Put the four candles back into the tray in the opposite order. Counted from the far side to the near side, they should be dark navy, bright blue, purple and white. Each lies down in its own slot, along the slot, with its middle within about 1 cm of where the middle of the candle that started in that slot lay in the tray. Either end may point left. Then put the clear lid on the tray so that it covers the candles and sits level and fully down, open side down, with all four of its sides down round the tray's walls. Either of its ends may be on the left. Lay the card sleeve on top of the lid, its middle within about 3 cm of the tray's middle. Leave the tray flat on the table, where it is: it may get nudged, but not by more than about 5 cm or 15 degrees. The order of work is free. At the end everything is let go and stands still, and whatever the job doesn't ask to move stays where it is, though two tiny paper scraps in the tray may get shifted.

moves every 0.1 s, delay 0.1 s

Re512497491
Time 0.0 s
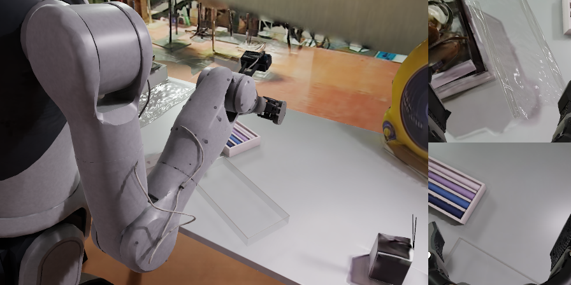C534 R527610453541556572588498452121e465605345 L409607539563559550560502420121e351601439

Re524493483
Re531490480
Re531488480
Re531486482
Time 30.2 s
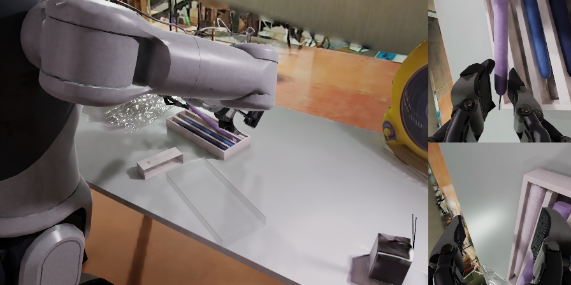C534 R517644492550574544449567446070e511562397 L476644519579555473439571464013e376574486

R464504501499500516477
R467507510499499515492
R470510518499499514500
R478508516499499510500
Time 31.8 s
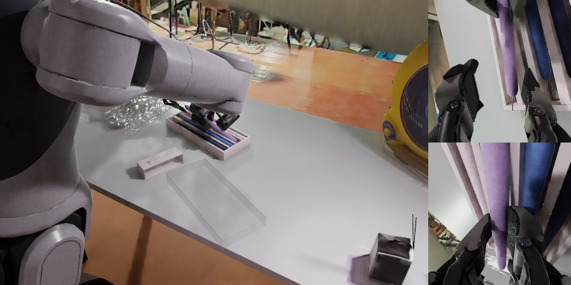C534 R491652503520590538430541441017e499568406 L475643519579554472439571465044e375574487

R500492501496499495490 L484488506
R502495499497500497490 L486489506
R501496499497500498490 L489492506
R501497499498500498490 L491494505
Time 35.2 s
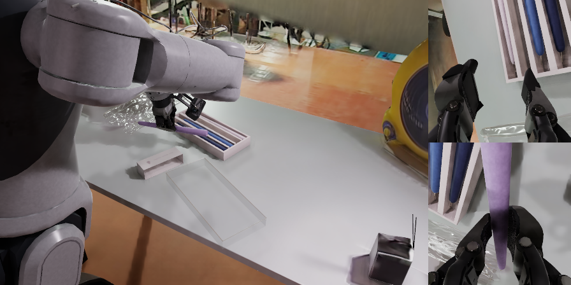C534 R458649488511596525471527408017e496565411 L466634523579555473439571464045e362573490

R467500486496487502490
R468500488497489502490
R472506490497490502490
R474512489497491502490
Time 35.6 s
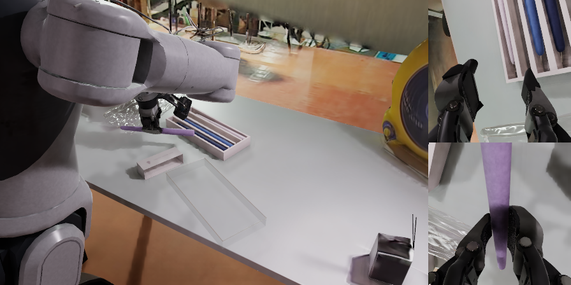C534 R447649485505597522484523404017e494566412 L466634523579555473439571464045e362573490

R483510492498494501490
R492513496
R499517500
R499518498
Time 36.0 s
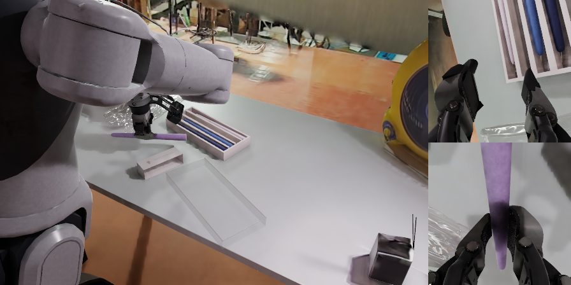C534 R442654482503598520490520403017e491568413 L466634523579555473439571464045e362573490

R499514499
R498511499
R499509499
R499507499
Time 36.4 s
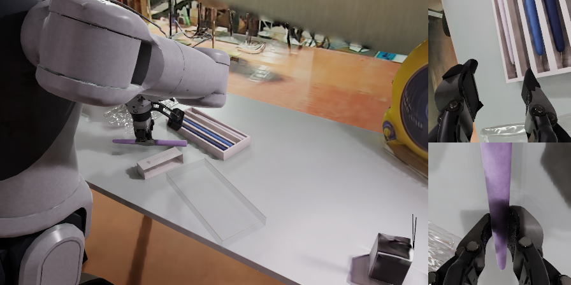C534 R442659482503598520490520403017e490569413 L466634523579555473439571464045e362573490

R499504500500500500514
R499502500500500500512
R498501500501500500510
hold
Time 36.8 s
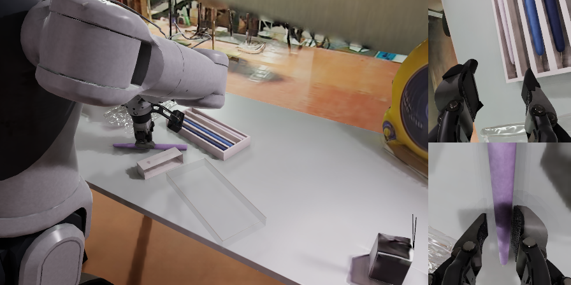C534 R442660482503598520490520403027e489570413 L466634523579555473439571464045e362573490

R499501499
hold
hold
R499496499500500501506
R499491499500500501506
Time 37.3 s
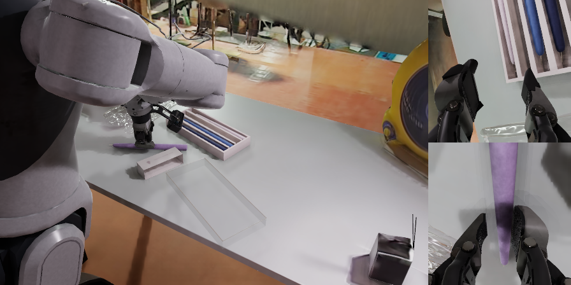C534 R442659482503598520490521403030e489570412 L466634523579555473439571464045e362573490

R500492500
R501496501
hold
hold
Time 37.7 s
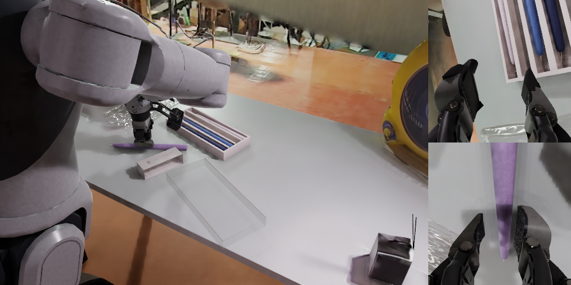C534 R442657482502598521490521403033e491569412 L466634523579555473439571464045e362573490

R504482501500501500500
R507465502500502500500
R518471508502509499490
R528488509504516498490
R534500507504519498494
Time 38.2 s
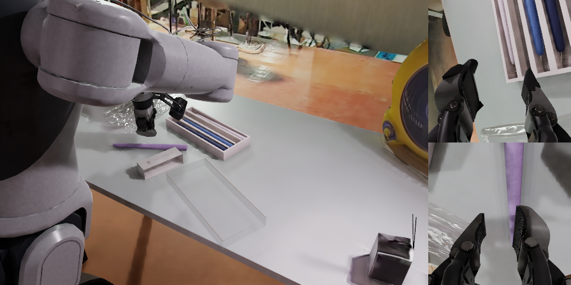C534 R447648484505597522482522404028e494566412 L466634523579555473439571464045e362573490

R534502506503519499500
R535503507503519499500
R535503507503519499500
R521503503502511499500
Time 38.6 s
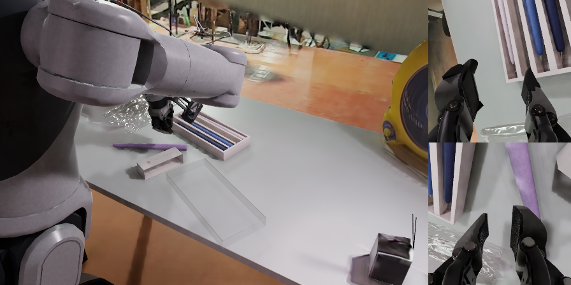C534 R460648487513596524457528414025e497567409 L466634523579555473439571464045e362573490

R519502503501510499500
R520502504502512499500e502496501
R522502505502512499500e503495501
R514501503501506499500
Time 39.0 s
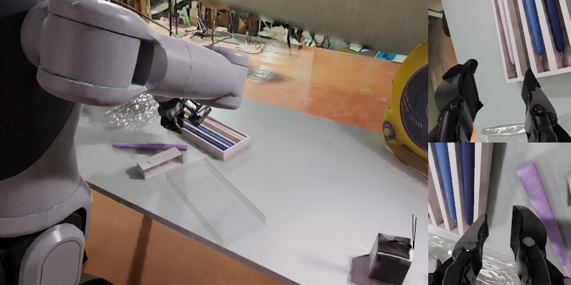C534 R470649488519595524443531424025e498567408 L466634523579555473439571464045e362573490

R511501503501505499500
R511501503501506499500
R511501502501506499500
R509501502501505500500
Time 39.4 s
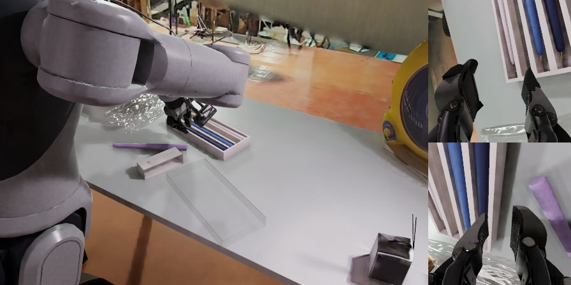C534 R474649489522595524438532429025e499566408 L466634523579555473439571464045e362573490

R508501501501504500500
R509501501501505500500e501494502
R508502502501505500500e501493503
R509500503501504499500
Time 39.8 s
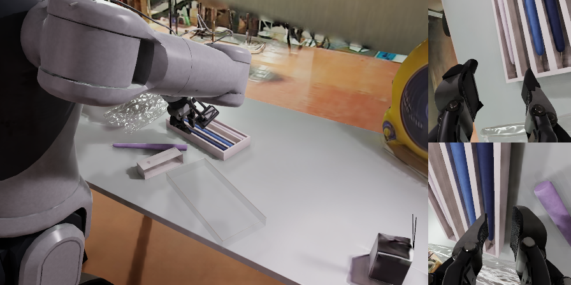C534 R477650489524594523433533433025e499565408 L466634523579555473439571464045e362573490

R504500502
hold
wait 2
R499511501
R499521501
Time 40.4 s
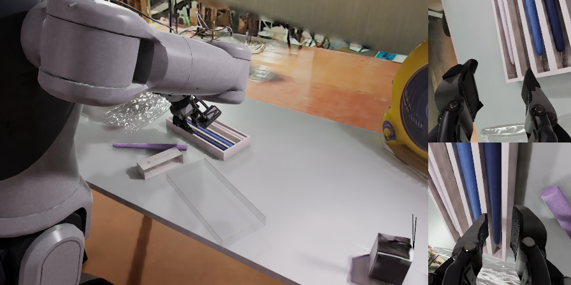C534 R479650490524594524432534435025e499565409 L466634523579555473439571464045e362573490

R500519499499500499476
R500510500499500499476
R500503501500499500486
R499502500500499500493
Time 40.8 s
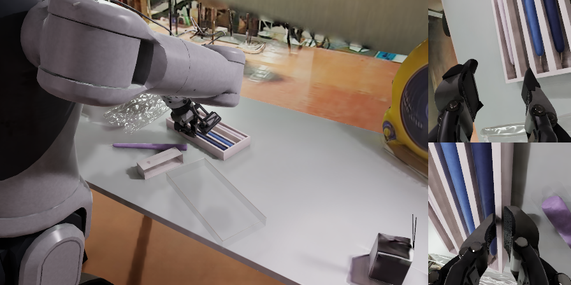C534 R479655490525594523432534435008e497567409 L466634523579555473439571464045e362573490

R500501500500500500493
R500500500500500500493
R506500498500499500493
R513500496
R519500494500498500493
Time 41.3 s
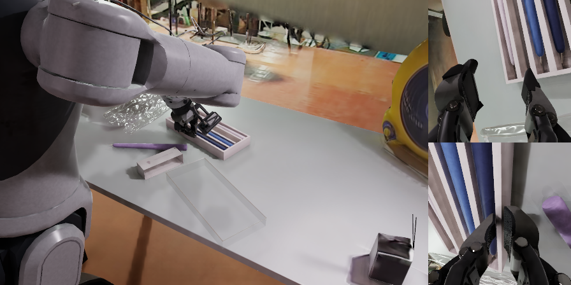C534 R480655490524594524433534434008e498566408 L466634523579555473439571464045e362573490

R521500494
R514500496
R507500498
R502500500500499499514
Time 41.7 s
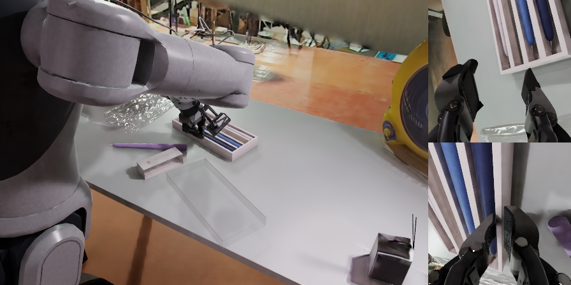C534 R485655489524594524433534433008e501566406 L466634523579555473439571464045e362573490

R501500500500499500513
R501500500500499500510
hold
hold
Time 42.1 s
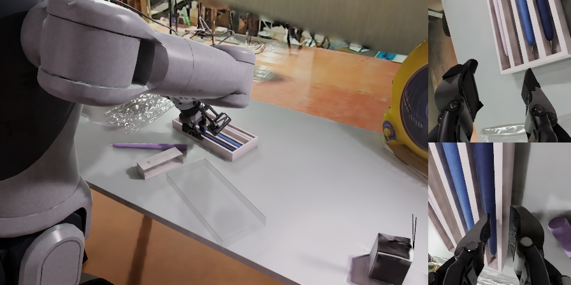C534 R485655489524594524434534433019e501565406 L466634523579555473439571464045e362573490

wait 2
R500494499
R499488499
R500486500500501500514
R501486502500501500514
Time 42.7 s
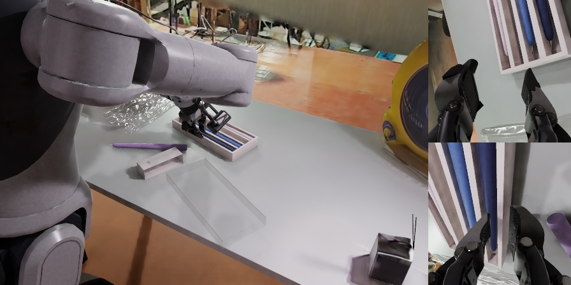C534 R485652488524594524435534432022e503564406 L466634523579555473439571464045e362573490

R507483496497500502510
R512479490495500504500
R519489481491502506540
R520501474487502508540
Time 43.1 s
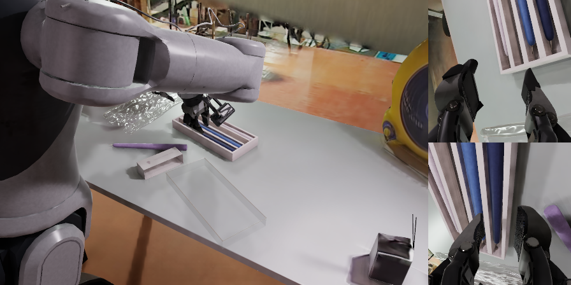C534 R488646484518597516433524430045e506561404 L466634523579555473439571464045e360573489

R521508471485502508540 L491495490498500500500
R520507474487502508540 L483490482497500499500
R514504483492502505540e504494498 L485492485
R512504485493501504530e503494500 L496500492
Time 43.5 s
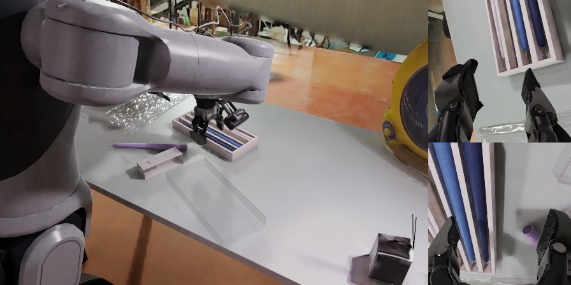C534 R493649474508600500430505428098e509560401 L462632519580553472440570462045e355574489

R511504486493500504515 L504504496
R511504487493501503505 L506505497
R509503488494501503500 L505505498
R506503491495501502500 L504505498
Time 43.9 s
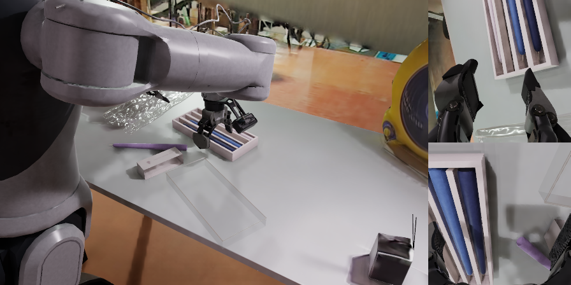C534 R497650468502599489430493429120e510559401 L463633517580553472440570462045e354574488

R503502495 L503503499
R501503498 L504503499
R499504499 L505504499
R499505499 L506505498
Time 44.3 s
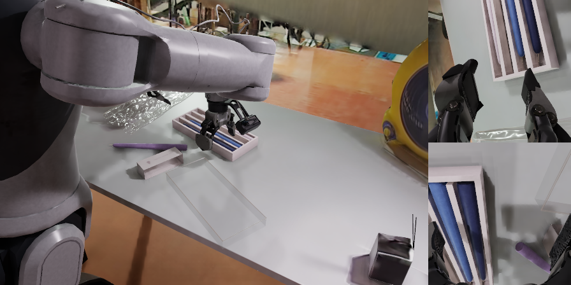C534 R499651467501599487430491429120e509559401 L464635517580553472440570462045e356575488

R499505500 L506505498
R499505500 L506504498
R498504500 L504502499
R499502499 L502501499
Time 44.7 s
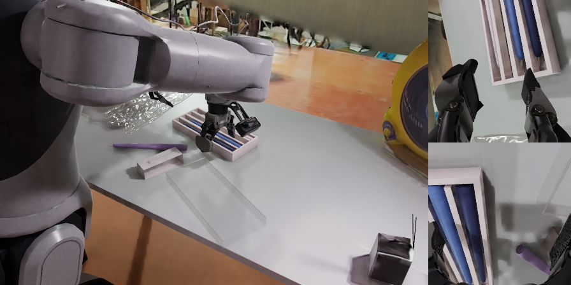C534 R499652467501599487430491429120e509560402 L465636516580553472440570462045e358576487

hold
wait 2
R498507501499501502500 L503502500500501500500
R497513502498501503500 L504503501
R496513502 L503501501
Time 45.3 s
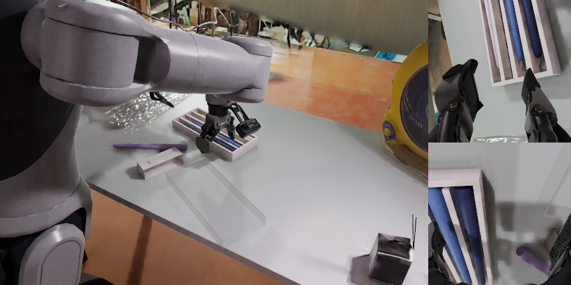C534 R499654467500599486430490430120e508560402 L466637516580553471440570462045e359576487

R495510502
R491507505
R485506508
R500500500500500500500
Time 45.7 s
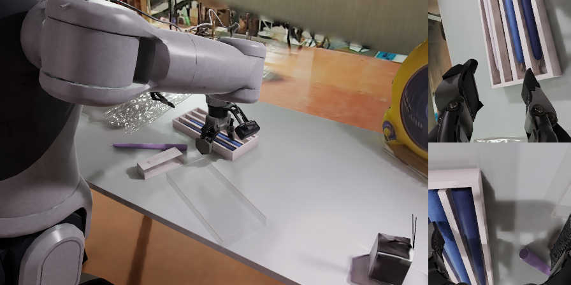C534 R498656469499599486429490430120e506562404 L467637516580553471440570462045e360576488

R500500500
R507500494
R504501497
R503501498e501500499
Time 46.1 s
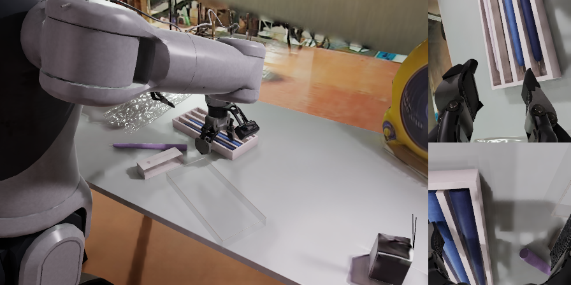C534 R498656468499599486429490430121e506562404 L467637516580553471440570462045e360575488

hold
hold
R499501501 L500501503
R497502503499501501500 L499501506
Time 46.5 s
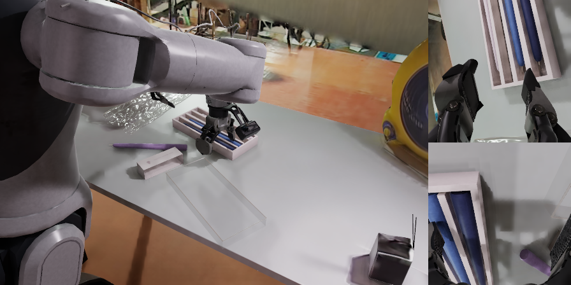C534 R499656468499599486429490430121e505562404 L467637516580553471440570462045e360575488

R493502506 L499501505
R489502508 L500500502
R486503508
R486503508
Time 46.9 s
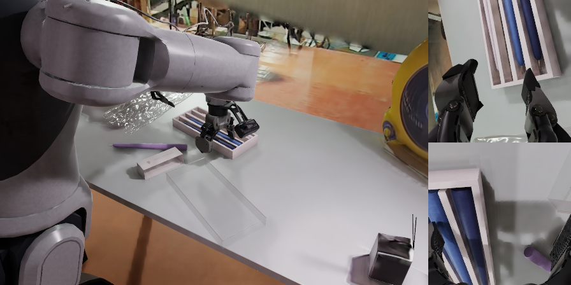C534 R498656471500599485428489431121e503562407 L466637518580553471440570462045e361575488

R487503506
R489503503
R489503502
R489503503
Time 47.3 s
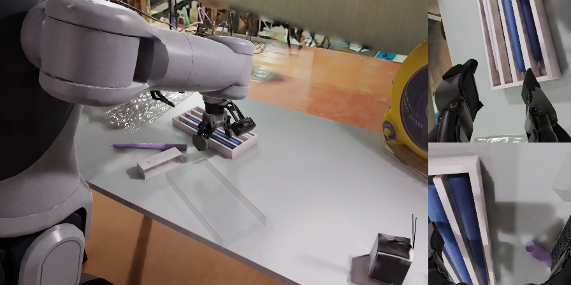C534 R496656473500599485428490431121e500562409 L466637518580553471440570462045e361575488

R487503504
R487503504
R489503502
R491503500e496507499
